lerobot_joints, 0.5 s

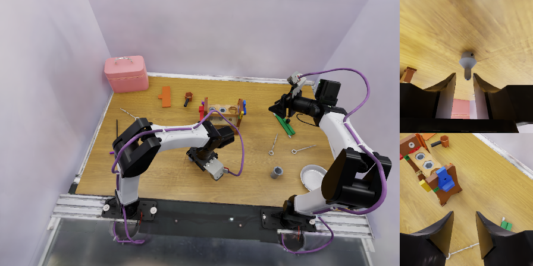R joints -9 85 64 -16 -52 -31, 398 -243 204, 61 70 -37, 75 -66 0, 39. L joints -57 108 76 -60 -10 74, 230 70 50, 12 13 -98, -75 66 0, 30. Camera -171 36 843, 54 2 -84, 6 -100 2
{"right_j1.pos": -9.2, "right_j2.pos": 84.8, "right_j3.pos": 64.2, "right_j4.pos": -16.3, "right_j5.pos": -51.7, "right_j6.pos": -31.0, "right_grip.pos": 45, "left_j1.pos": -57.0, "left_j2.pos": 108.0, "left_j3.pos": 75.7, "left_j4.pos": -60.0, "left_j5.pos": -9.6, "left_j6.pos": 74.1, "left_grip.pos": 34}

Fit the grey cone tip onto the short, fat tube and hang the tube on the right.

{"right_j1.pos": -9.2, "right_j2.pos": 84.8, "right_j3.pos": 64.2, "right_j4.pos": -16.3, "right_j5.pos": -51.7, "right_j6.pos": -31.0, "right_grip.pos": 46, "left_j1.pos": -56.7, "left_j2.pos": 107.0, "left_j3.pos": 87.3, "left_j4.pos": -68.4, "left_j5.pos": -1.2, "left_j6.pos": 71.4, "left_grip.pos": 34}
